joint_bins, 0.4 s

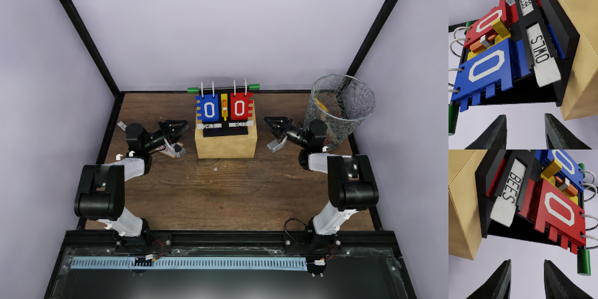R joints 2 96 39 60 -55 -108, 396 -148 223, 54 84 1, -28 17 95, 26. L joints -3 92 36 53 54 102, 382 160 218, 56 -83 -4, 12 13 -98, 29. Camera -172 3 959, 52 1 -86, 0 -100 -1

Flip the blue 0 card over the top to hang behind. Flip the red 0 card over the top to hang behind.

122 165 158 174 90 122 67 136 163 153 175 166 140 67
